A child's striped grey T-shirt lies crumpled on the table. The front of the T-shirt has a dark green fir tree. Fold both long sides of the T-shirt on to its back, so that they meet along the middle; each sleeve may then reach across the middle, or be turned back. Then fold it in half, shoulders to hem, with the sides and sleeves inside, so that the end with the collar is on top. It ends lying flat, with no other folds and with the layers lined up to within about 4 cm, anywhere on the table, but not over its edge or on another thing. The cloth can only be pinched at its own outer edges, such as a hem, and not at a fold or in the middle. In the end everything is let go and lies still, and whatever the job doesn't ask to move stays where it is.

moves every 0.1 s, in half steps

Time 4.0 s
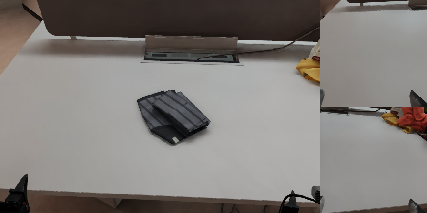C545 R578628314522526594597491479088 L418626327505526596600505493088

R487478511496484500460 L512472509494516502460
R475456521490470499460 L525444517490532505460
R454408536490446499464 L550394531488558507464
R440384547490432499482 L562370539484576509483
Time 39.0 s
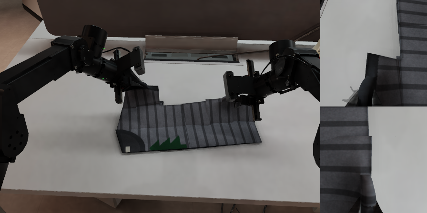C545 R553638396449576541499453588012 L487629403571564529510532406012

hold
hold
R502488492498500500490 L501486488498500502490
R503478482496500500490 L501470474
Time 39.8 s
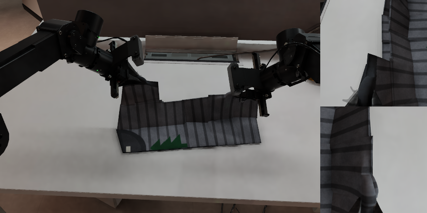C545 R553627388450578537500457590012 L487614392571566526510528404012

R507464444488500501490 L504448428492500498490
R507470440488498501490 L504456422492500498490
R507478436488498501490 L506466420
R505486434488498501490 L506476418
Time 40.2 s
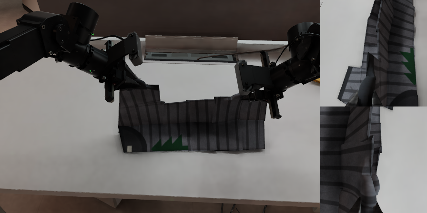C545 R554620377450580532500463593012 L487606375571567523509523403012

R504490432488498501490 L508482417
R504492432488498501490 L510484419
R506496430492498500490 L510490419506498500490
R506502430 L508498419508498500490
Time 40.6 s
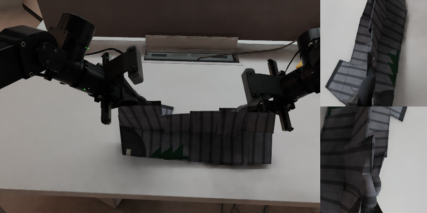C545 R555618364450582528500468595012 L489603357571567524509525404012

R504506432 L508506419510498499490
R505508434 L510510421512498499490
R503508444 L509508435510498499490
R504506454 L507506450508498500490
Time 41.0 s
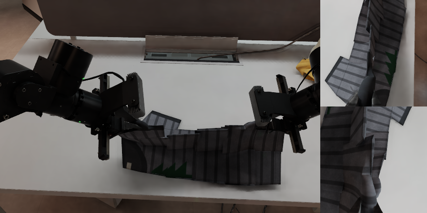C545 R556619351451582528500468595012 L490604340570566527508530405012

R500504468 L506506468506498500490
R499504476 L505506476506498500490
R497502488 L504504492
R498502494 L504500502
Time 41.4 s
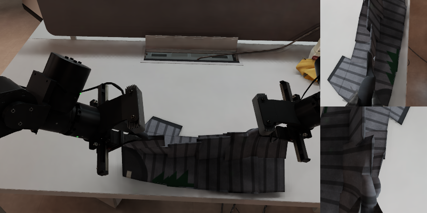C545 R557619348451582528500468595012 L490605335570565529509533406012

R496502498 L502502508
L502502506
L502502506
R496502498 L502502506
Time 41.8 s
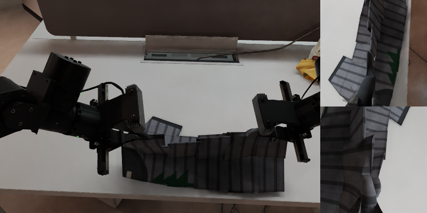C545 R557619347450582528499467594012 L490605336570565530509533406012

L502502506
L502504504
hold
hold
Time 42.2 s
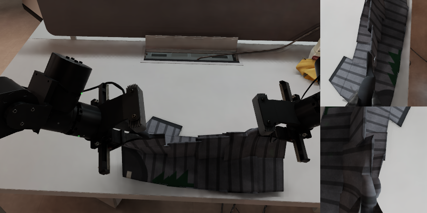C545 R556619347449582528499467595012 L490605336570565530509534406012

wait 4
R502506508498502500490 L503506518500502500490
R503514516 L506512536
R505520528500504500490 L511520560500508498490
R506524538504506500490 L516524573502510498490
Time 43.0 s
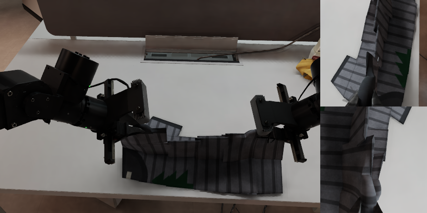C545 R557623350449582526500469595012 L492609345570565529509532406012

R506526542504508500490 L518528579502512498490
R506528542502508498490 L518530577502512498490
R506532540502508498490 L516536571502512496490
R506534540502510498490 L511544567502512498490
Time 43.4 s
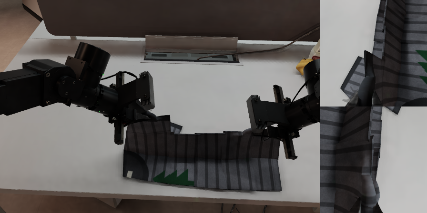C545 R558629357450582529505469595012 L494618361571565525504532405012

R506536540504510498490 L511550564502512498490
R504538536502508498490 L511554562502512498490
R504538536502508496490 L509556560500512498490
R504538536502508496490 L509554560500510496490
